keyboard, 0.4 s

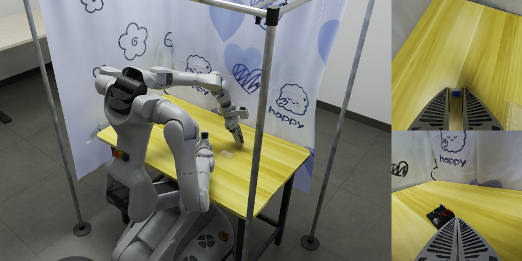R 24 1220 1691, -7 34 94, 99 10 3, 0. L 243 1218 1661, 36 93 -11, -30 0 -95, 31. Camera 1239, 0 56 83, 100 0 0

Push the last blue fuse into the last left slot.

L> f1 x1
